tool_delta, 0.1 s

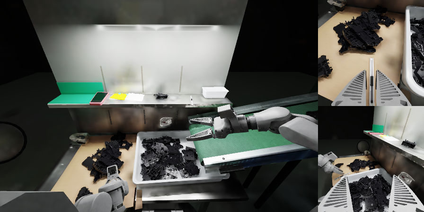R 159 425 495, -84 42 33, 32 -8 94, 119. L -215 706 372, -22 82 53, 93 2 36, 27. Base. Camera 759, 0 51 86, 100 0 0

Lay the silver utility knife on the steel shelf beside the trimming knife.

R500500500500500500501 L500503500500500499502 B500500500
